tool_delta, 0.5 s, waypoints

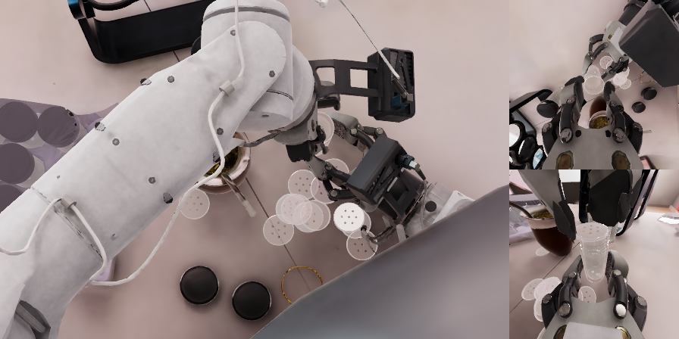R 71 931 189, -80 7 59, 59 0 81, 42. L 68 864 184, 31 95 -1, 2 -1 -100, 34. Camera 978, 0 99 15, 100 0 0

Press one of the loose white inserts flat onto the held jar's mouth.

R500500501500500500484 L498497505501499501490
